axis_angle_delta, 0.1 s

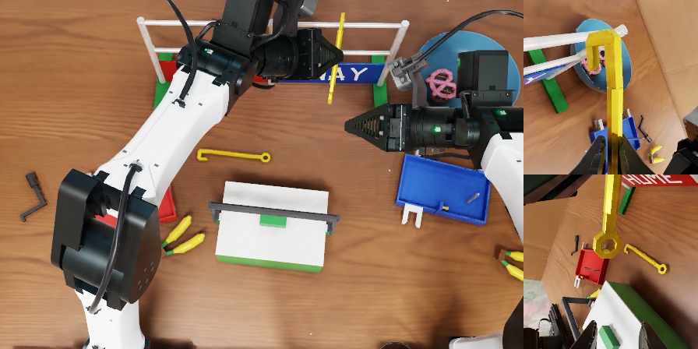R 352 -104 203, 23 85 -47, 36 -53 -77, 24. L 454 -70 235, 29 -83 -48, -40 -56 73, 7. Camera 28 32 901, 33 1 -94, 1 -100 -1

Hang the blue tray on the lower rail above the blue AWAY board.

right position: 0.9 -3.3 -1.2; rotation: -0.56 -0.82 0.14 10.3; gripper: 2.4
left position: 2.8 -2.5 -1.3; rotation: 0.58 -0.01 0.82 7.2; gripper: 0.0
